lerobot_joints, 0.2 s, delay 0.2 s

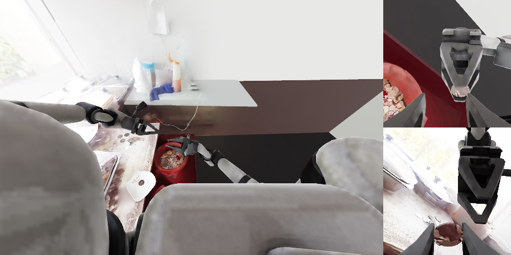R joints 5 14 -35 -91 -17 -55 -38, 377 162 92, -2 96 26, 73 -16 66, 23. L joints -70 70 -87 -85 76 13 -72, 415 220 129, -1 -91 -42, -70 -29 65, 36. Torso joints 694. Base. Camera 64 58 513, 70 0 -71, 0 -100 0
{"right_j1.pos": 4.7, "right_j2.pos": 13.6, "right_j3.pos": -35.0, "right_j4.pos": -90.8, "right_j5.pos": -17.3, "right_j6.pos": -55.0, "right_j7.pos": -37.6, "right_grip.pos": 26, "left_j1.pos": -69.8, "left_j2.pos": 69.9, "left_j3.pos": -87.4, "left_j4.pos": -84.9, "left_j5.pos": 76.4, "left_j6.pos": 13.1, "left_j7.pos": -72.4, "left_grip.pos": 40, "t1.pos": 694.1, "forward.pos": 0.0, "left.pos": 0.0, "turn_left.pos": 0.0}

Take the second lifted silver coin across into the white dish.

{"right_j1.pos": 5.3, "right_j2.pos": 25.5, "right_j3.pos": -39.7, "right_j4.pos": -109.9, "right_j5.pos": -17.8, "right_j6.pos": -36.2, "right_j7.pos": -40.0, "right_grip.pos": 20, "left_j1.pos": -71.1, "left_j2.pos": 69.6, "left_j3.pos": -86.2, "left_j4.pos": -84.1, "left_j5.pos": 76.4, "left_j6.pos": 13.9, "left_j7.pos": -73.0, "left_grip.pos": 41, "t1.pos": 694.1, "forward.pos": 0.0, "left.pos": 0.0, "turn_left.pos": 0.0}
